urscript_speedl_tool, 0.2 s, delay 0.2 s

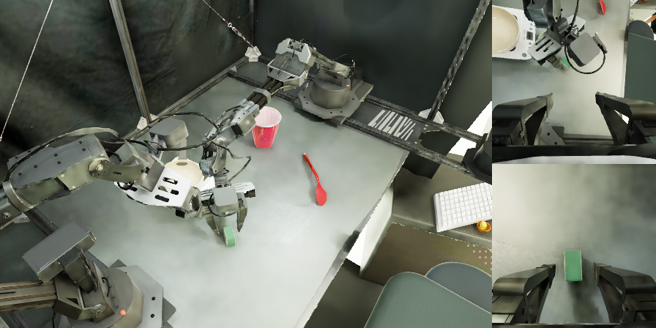R -45 711 464, 12 86 -49, -97 -1 -25, 45. L -116 510 381, 41 86 29, 84 -24 -48, 54. Camera 751, 0 72 69, 100 0 0

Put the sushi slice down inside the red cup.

speedl(in_tool([-0.001, -0.002, 0.001, 0.00, 0.00, 0.00]), a=5) # right
rq_move(235) # right
speedl(in_tool([0.000, 0.000, 0.000, 0.00, 0.00, 0.00]), a=5) # left
rq_move(0) # left
